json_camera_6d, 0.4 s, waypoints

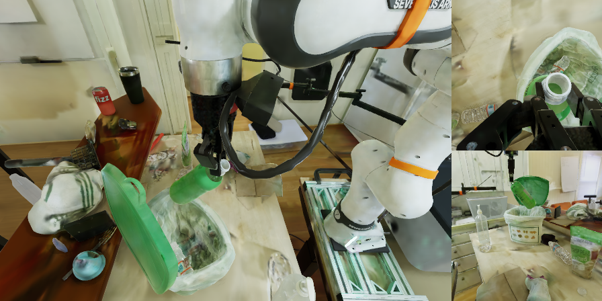R -15 30 430, 3 78 62, -34 59 -73, 32. Camera 727, 0 -73 -68
{"arm": {"position": [-0.015, 0.030, 0.430], "rotation": [0.940, 0.186, -0.286, -0.339, 0.594, -0.729], "gripper": 0.032}}

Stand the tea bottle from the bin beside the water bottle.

{"arm": {"position": [0.000, -0.082, 0.538], "rotation": [0.962, -0.249, -0.107, 0.076, 0.626, -0.776], "gripper": 0.000}}
